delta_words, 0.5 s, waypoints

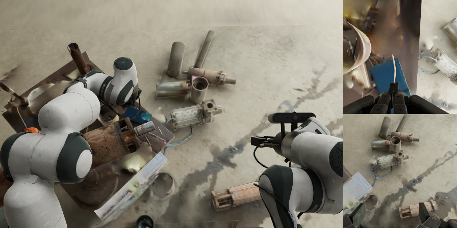R 341 767 288, -3 88 47, 100 2 2, 89. L -186 1057 580, -5 100 6, 66 -1 75, 4. Camera 1158, 1 90 45, 100 -1 0

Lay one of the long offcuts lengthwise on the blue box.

L right 22 down 34 near 6 ccw 5 tipleft 1 close 4
